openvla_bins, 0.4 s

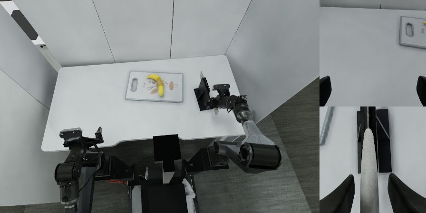R 287 -24 919, -12 -5 99, 99 -11 12, 38. L -314 108 756, -6 -48 87, 99 -12 0, 100. Camera 942, -2 -45 -89

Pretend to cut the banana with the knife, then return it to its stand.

128 128 128 128 128 128 86 128 128 128 128 128 128 245
